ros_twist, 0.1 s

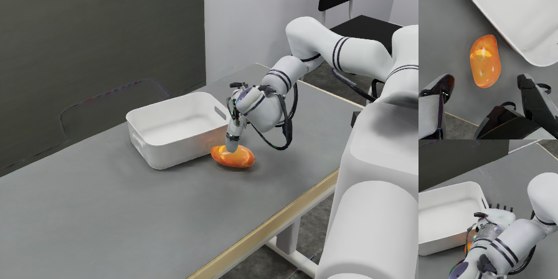R 331 212 99, 6 2 -100, 85 -52 4, 95, tips 38 8 149, 41 131 158, 11 69 89, -8 71 85, -27 74 81. Camera -651 618 802, 78 -26 -56, -31 -95 1

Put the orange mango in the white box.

twist: {linear: {x: -0.014, y: 0.012, z: -0.022}, angular: {x: 0.00, y: -0.09, z: -0.15}}
gripper: {position: 0.095}
thumb: {thumb_x: 0.000, thumb_y: 0.000, thumb_z: 0.000}
index: {index_x: 0.000, index_y: 0.000, index_z: 0.000}
middle: {middle_x: 0.000, middle_y: 0.000, middle_z: 0.000}
ring: {ring_x: 0.000, ring_y: 0.000, ring_z: 0.000}
little: {little_x: 0.000, little_y: 0.000, little_z: 0.000}
